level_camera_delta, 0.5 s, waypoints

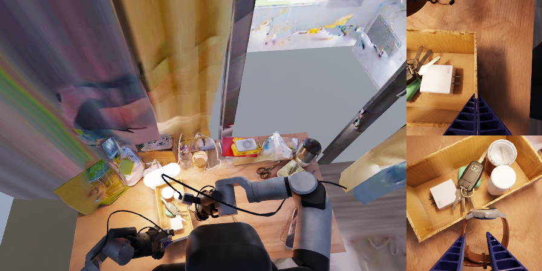R -54 1127 273, -48 88 8, 19 1 98, 32. L -158 1170 145, 62 76 19, 30 0 -95, 3. Camera 1235, -2 87 49, 100 2 0

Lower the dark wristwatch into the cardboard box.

R435506463501473500496 L500500500500500500497
